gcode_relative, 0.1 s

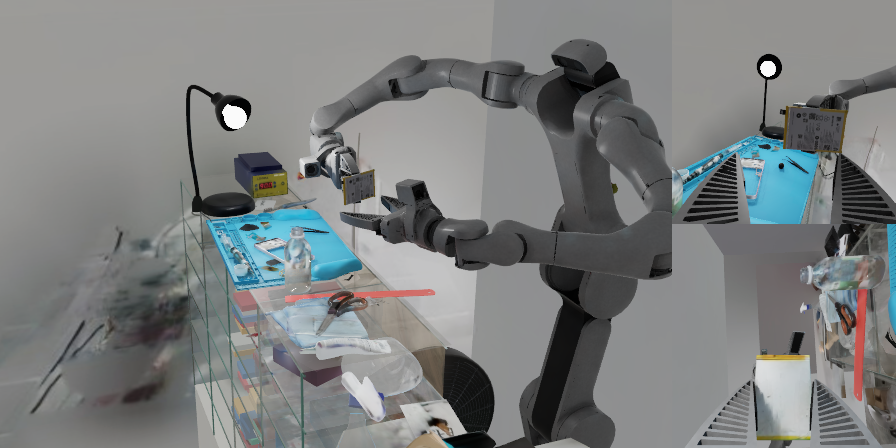R 486 -124 180, 16 99 -1, -5 -1 -100, 61. L 500 -32 157, 23 -97 -8, -96 -24 13, 103. Camera 1191 1560 768, -34 -87 -35, -93 36 0

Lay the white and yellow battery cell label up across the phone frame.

T1 G91 G1 X2.3 Y7.0 Z1.8 A3.1 B1.9 C-0.7 S49.9
T2 G91 G1 X-3.2 Y1.5 Z3.7 A-3.7 B-0.3 C0.4 S103.6
